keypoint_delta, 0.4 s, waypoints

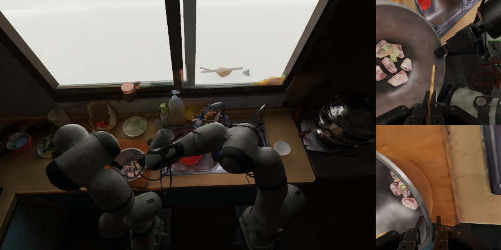R -289 1139 419, -46 86 -22, 87 39 -29, 21. L -416 1079 408, 70 65 -31, 52 -75 -40, 5. Camera 1235, -2 84 54, 100 2 0

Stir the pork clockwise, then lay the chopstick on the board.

R498500499519510497483493509 L516492519477527505471514483
